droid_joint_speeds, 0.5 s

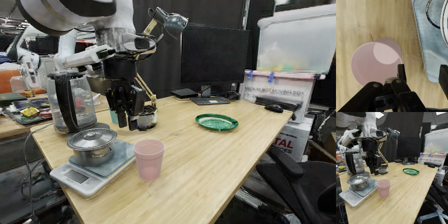R joints -13 3 -7 -147 -13 150 6, 415 -171 128, -4 -13 -99, 25 96 -13, 42. Camera 111 -432 293, 85 42 -32, 44 -90 2

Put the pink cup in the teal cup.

[0.00, 0.00, 0.00, 0.00, 0.00, 0.00, 0.00, 0.53]
